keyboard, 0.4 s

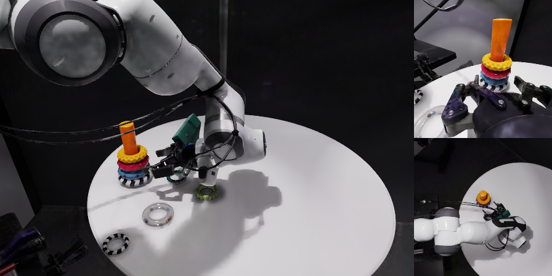R -174 460 689, -92 31 25, 26 0 97, 88. Camera 537, 0 48 88, 100 1 0

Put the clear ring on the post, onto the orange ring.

> d43 f14 s98 k2 l9
